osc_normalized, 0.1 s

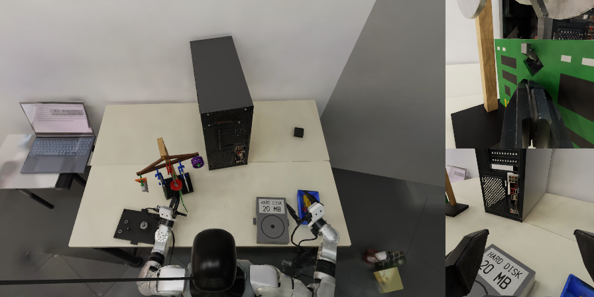R 280 -296 186, 85 52 -8, 52 -85 4, 81. L 343 178 100, 94 -29 19, -30 -96 1, 0. Camera -83 -37 1147, 53 2 -85, -1 -100 -3

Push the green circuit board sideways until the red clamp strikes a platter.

[0.000, 0.000, 0.000, 0.000, 0.000, 0.000, -1.00, 0.009, -0.033, -0.001, 0.000, 0.000, 0.000, 1.00]
